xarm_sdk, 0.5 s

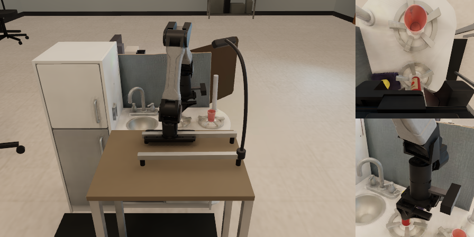R 320 -30 69, 1 -7 -100, -100 -1 -1, 54. Camera -962 -36 740, 87 1 -49, 0 -100 0
arm.set_servo_cartesian([320.5, -29.8, 69.4, -179.3, -4.0, -89.7])
arm.set_gripper_position(619)

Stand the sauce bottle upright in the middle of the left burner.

arm.set_servo_cartesian([310.8, -23.7, 127.8, -180.4, -3.8, -89.6])
arm.set_gripper_position(612)
